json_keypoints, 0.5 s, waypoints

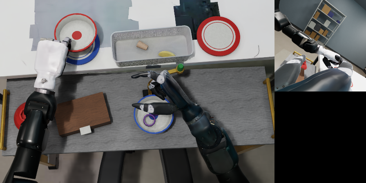R 413 14 189, 0 100 0, 83 0 56, 65, tips -3 78 171, -4 160 178, -13 98 123, -34 102 116, -48 104 110. L 582 205 74, 56 -21 -80, 75 -27 60, 2, tips 4 131 128, 0 162 136, 10 127 91, 27 127 89, 49 130 87. Camera 172 20 1004, 28 -1 -96, -4 -100 0
{"right": {"points": [413.7, -105.7, 189.1, 378.0, 14.1, 165.0, 448.5, 14.5, 212.5], "thumb": [-3.1, 77.5, 170.9], "index": [-3.9, 160.0, 177.7], "middle": [-13.3, 97.9, 123.1], "ring": [-33.6, 101.5, 116.1], "little": [-48.0, 103.6, 109.9]}, "left": {"points": [514.4, 231.0, 169.8, 590.1, 202.4, 80.4, 573.5, 208.4, 67.2], "thumb": [4.0, 130.6, 128.0], "index": [-0.3, 162.0, 135.6], "middle": [9.7, 127.0, 90.7], "ring": [27.3, 127.2, 89.3], "little": [48.8, 130.0, 87.0]}}

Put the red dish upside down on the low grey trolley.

{"right": {"points": [413.7, -105.7, 189.1, 375.6, 14.1, 163.4, 450.9, 14.5, 214.0], "thumb": [-3.1, 77.8, 170.9], "index": [-3.9, 159.8, 177.8]}, "left": {"points": [423.4, 231.1, 165.2, 501.1, 154.7, 114.0, 488.6, 155.2, 98.3], "thumb": [4.0, 130.3, 128.2]}}
